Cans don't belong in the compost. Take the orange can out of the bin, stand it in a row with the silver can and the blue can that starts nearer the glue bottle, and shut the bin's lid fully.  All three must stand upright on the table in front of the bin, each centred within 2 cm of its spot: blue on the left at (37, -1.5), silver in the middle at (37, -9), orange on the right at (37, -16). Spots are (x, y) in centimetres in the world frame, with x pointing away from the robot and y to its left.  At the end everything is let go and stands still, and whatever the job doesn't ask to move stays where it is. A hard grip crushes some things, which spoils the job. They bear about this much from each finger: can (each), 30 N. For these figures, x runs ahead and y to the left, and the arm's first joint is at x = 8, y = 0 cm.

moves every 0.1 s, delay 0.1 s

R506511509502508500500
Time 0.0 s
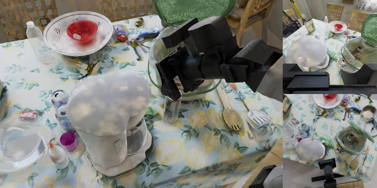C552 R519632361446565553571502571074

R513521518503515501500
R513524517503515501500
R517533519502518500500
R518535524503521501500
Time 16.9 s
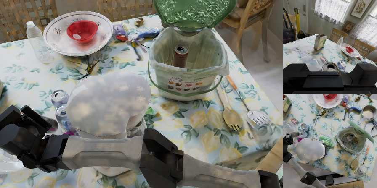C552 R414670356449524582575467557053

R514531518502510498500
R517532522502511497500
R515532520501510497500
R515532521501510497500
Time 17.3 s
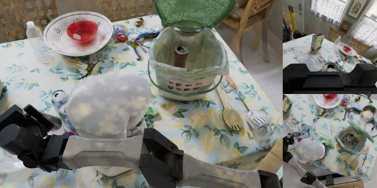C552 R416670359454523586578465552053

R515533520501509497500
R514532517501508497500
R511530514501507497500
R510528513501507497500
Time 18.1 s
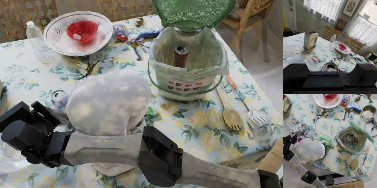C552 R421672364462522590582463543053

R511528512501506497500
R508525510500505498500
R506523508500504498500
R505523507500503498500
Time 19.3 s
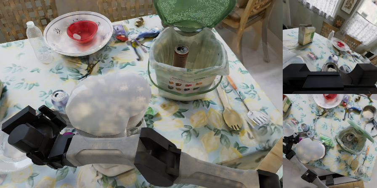C552 R424680367468523592583459538053

R499495501
R499496501
R500496501
R500496501
R500496501
R500497501
R500497501
R500497501
R500497501
R500497501
R500497501
R500497500
R500497501
R498488496500499500500
R496480491501498501500
R495468488501497501500
R495457485502497501500
R496436483502496502500
R496415481503494503500
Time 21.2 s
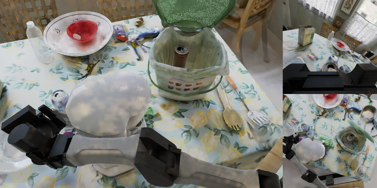C552 R424679367468522592583460538053

R496420481503494503500
R499414489502491503500
R503422497501489500500
R511437508499484495500
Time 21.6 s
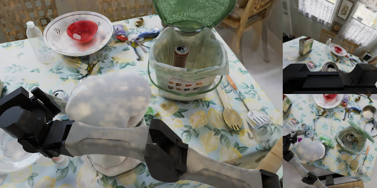C552 R424655367465517592586466538053

R518447520498481491500
R530456529497480490500
R535458530497480493500
R535468519496482495500
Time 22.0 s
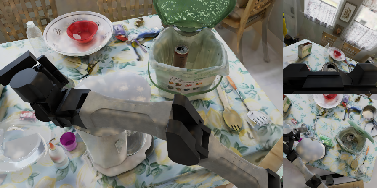C552 R433638377457520588580464547053

R528473507497484499500
R521479498497485500500
R508489490498487500500
R511492490498489500500
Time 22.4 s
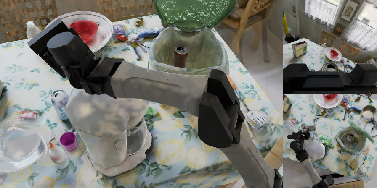C552 R448629388453524585577466553053

R517494493498491501500
R530493499497494502500
R523488500498496503500
R524484500498497505500
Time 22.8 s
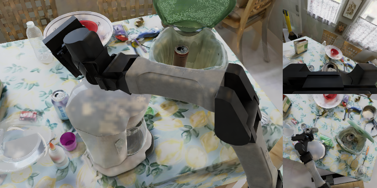C552 R457630390451528582575466556053

R524487496498497507500
R530494493496498506500
R522496493497498505500
R523495494497498506500
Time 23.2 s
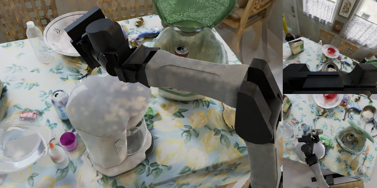C552 R468627393453528584579471554053

R525498493496498506500
R532501492495498506500
R522499492496498505500
R523499490496498506500
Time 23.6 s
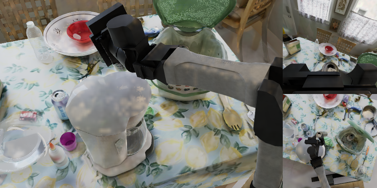C552 R480627395456529585583475551053

R524502487496497506500
R531508484495496505500
R523506487496496504500
R521506486496496505500
